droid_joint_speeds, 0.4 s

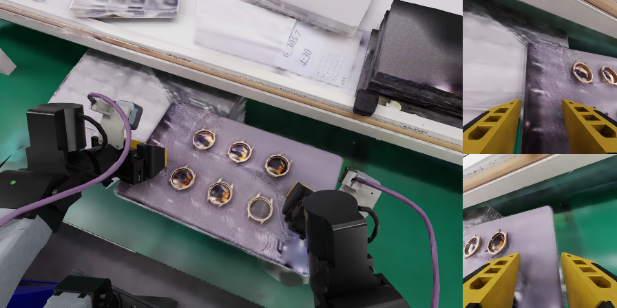R joints 35 66 49 -26 20 37, 305 -84 191, 76 12 -64, -6 -96 -26, 56. L joints 17 57 43 -33 26 1, 290 242 176, 71 -24 -66, -4 -95 31, 55. Camera 103 -1 697, 41 16 -90, 37 -93 0

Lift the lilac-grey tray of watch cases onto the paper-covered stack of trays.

[0.64, 0.64, 0.51, -0.15, 0.51, 0.57, 0.41, 0.86, 0.66, 0.45, -0.60, 0.61, 0.95, 0.41]
